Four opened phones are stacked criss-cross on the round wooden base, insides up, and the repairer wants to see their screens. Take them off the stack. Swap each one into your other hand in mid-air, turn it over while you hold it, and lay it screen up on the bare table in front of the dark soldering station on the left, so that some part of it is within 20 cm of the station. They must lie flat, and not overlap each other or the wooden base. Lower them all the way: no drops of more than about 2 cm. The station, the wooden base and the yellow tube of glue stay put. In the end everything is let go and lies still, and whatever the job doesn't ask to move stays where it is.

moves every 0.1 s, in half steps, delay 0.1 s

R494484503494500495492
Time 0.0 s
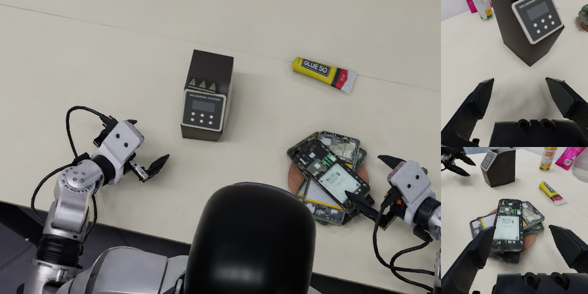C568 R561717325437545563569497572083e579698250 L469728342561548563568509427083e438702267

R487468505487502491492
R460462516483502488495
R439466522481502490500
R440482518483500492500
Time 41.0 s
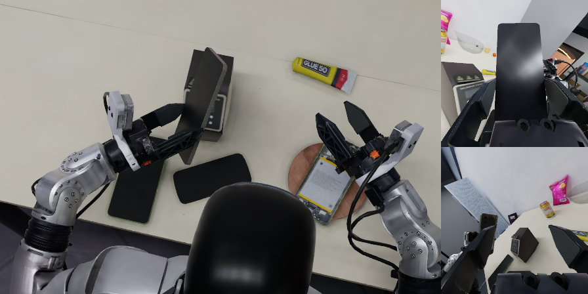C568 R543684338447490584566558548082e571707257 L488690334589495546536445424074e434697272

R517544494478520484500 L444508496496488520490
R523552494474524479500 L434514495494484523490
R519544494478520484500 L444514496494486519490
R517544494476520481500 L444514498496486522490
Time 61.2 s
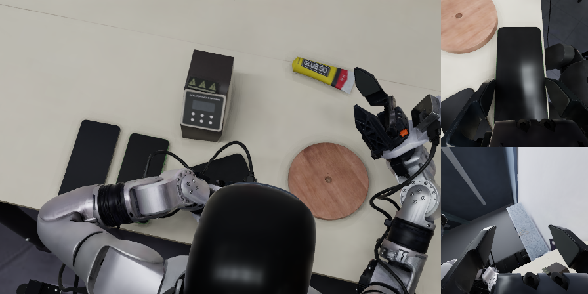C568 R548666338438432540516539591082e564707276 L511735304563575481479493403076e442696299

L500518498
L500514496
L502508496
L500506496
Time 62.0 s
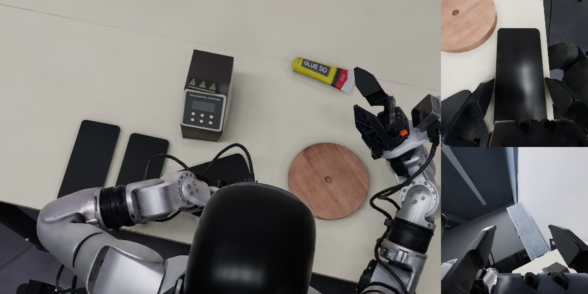C568 R548666338438432540516539591082e564707276 L512737304564575481478495403081e442697298

L496504498
L496504498
L496504498
L496504498
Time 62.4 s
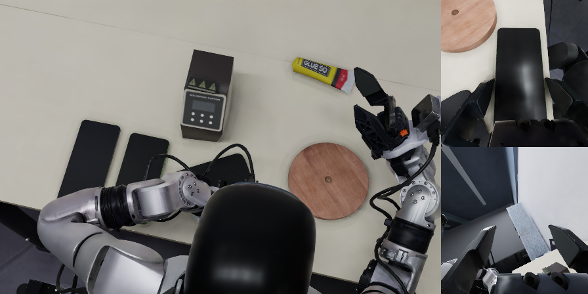C568 R548666338438432540516539591082e564707276 L512737304564575482478495403081e443697298

L498502498
L498502498
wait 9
L498490500
L498478500
L500452500
L504426502
L508408503503502494500
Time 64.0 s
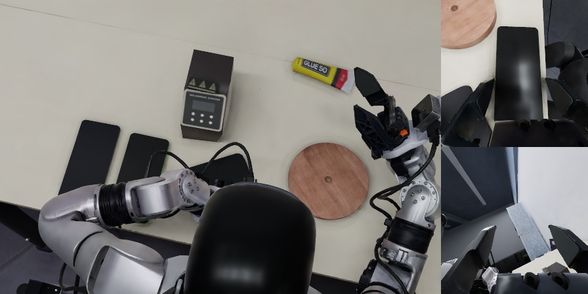C568 R548666338438432540516539591082e564707276 L511732304561577481479492402081e444696301

L506404501503502494500
L506434501503502494500
L504466500
L504488502
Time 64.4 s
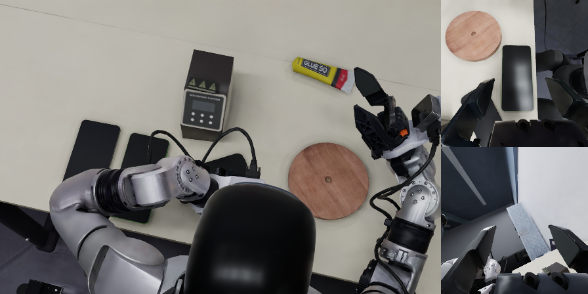C568 R548666338438432540516539591082e564707276 L511721304561577481479492403081e447694305

L508488503503502494500
L508488503503502494500
L508490505503502494500
L508490505503502494500
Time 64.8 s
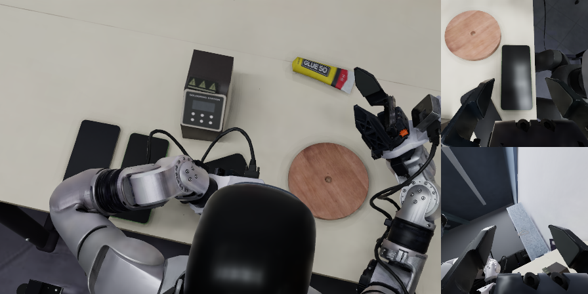C568 R548666338438432540516539591082e564707276 L511720304562576480479492403081e446694305

L504494504
L502498504
hold
hold
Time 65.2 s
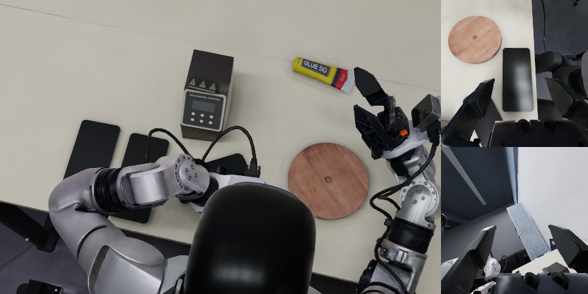C568 R548666338438432540516539591082e564707276 L511720304563575480478493403081e446694305

hold
hold
hold
hold
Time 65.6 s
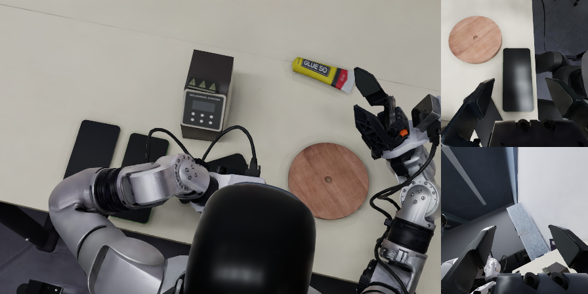C568 R548666338438432540516539591082e564707276 L512720304563575480478493403081e446694305

hold
hold
hold
hold
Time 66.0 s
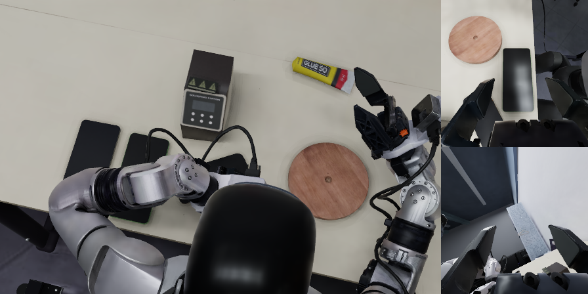C568 R548666338438432540516539591082e564707276 L512720304563575480478493403081e446694305

hold
hold
hold
hold
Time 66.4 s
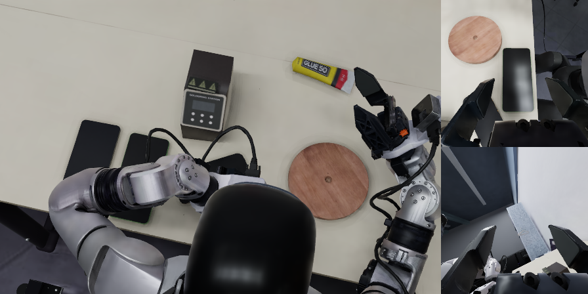C568 R548666338438432540516539591082e564707276 L512720304563575480478493403081e446694305

done
